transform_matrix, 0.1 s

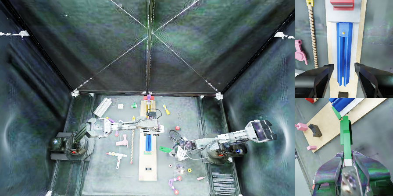R -38 -161 133, -6 61 -79, 81 -43 -39, 11. L 68 -17 125, 1 9 -100, 4 -100 -9, 40. Camera -208 17 1216, 45 -1 -89, 2 -100 2
right matrix: 0.578 0.813 -0.065 -0.038 0.670 -0.428 0.606 -0.161 0.465 -0.394 -0.793 0.133; gripper: 0.011
left matrix: 0.999 0.039 0.014 0.068 0.037 -0.995 0.091 -0.017 0.017 -0.090 -0.996 0.125; gripper: 0.040

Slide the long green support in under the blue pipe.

right matrix: 0.518 0.849 -0.100 -0.051 0.695 -0.350 0.628 -0.155 0.498 -0.395 -0.772 0.122; gripper: 0.000
left matrix: 0.999 0.039 0.014 0.068 0.038 -0.995 0.090 -0.017 0.017 -0.089 -0.996 0.125
